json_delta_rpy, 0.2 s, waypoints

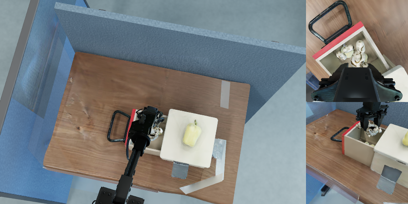R 345 -15 112, 4 1 -100, 85 -52 3, 33. Camera 100 -92 1372, 25 7 -97, 26 -97 0

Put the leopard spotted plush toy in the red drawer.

{"arm": {"position": {"x": -0.4, "y": -0.8, "z": -31.2}, "rotation": {"roll": -0.1, "pitch": 1.9, "yaw": -0.1}, "grip": 0.00}}
